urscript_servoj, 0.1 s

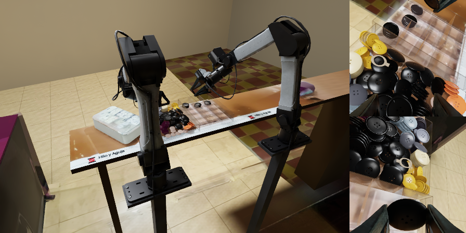R joints 16 103 63 -17 -44 -81, 367 -49 113, 20 78 -60, 88 13 46, 35. L joints -2 95 53 -23 53 39, 335 125 112, 22 -81 -54, -85 -43 30, 49. Camera -449 403 578, 77 -33 -55, -39 -92 0
servoj([0.2783, 1.7940, 1.1065, -0.2936, -0.7663, -1.4065]) # right
rq_move(165) # right
servoj([-0.0432, 1.6629, 0.9337, -0.4076, 0.9273, 0.6772]) # left
rq_move(128) # left

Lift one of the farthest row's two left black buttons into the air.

servoj([0.2955, 1.8087, 1.2395, -0.4617, -0.5756, -1.3900]) # right
rq_move(181) # right
servoj([-0.0772, 1.6590, 1.0211, -0.5348, 0.6977, 0.8235]) # left
rq_move(125) # left
